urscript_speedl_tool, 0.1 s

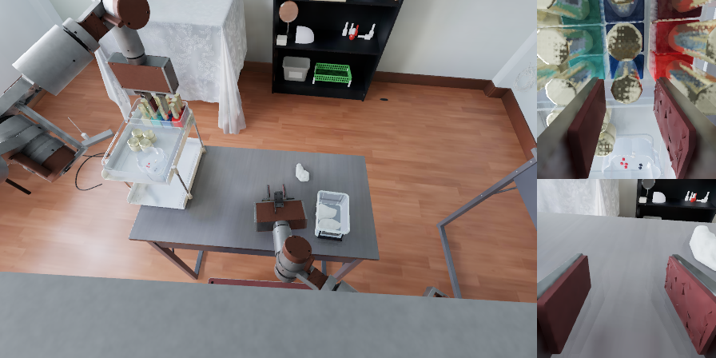R 26 748 431, -7 31 95, 100 0 7, 45. L -326 537 593, 0 100 1, 99 0 -16, 29. Base. Head 3 58. Camera 790, 0 85 53, 100 0 0

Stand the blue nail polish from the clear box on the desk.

speedl(in_tool([0.000, 0.000, 0.000, 0.00, 0.00, 0.00]), a=5) # right
rq_move(120) # right
speedl(in_tool([0.000, 0.000, 0.000, 0.00, 0.00, 0.00]), a=5) # left
rq_move(168) # left
set_base([0.000, 0.000, 0.00])
set_head([0.00, 0.00])
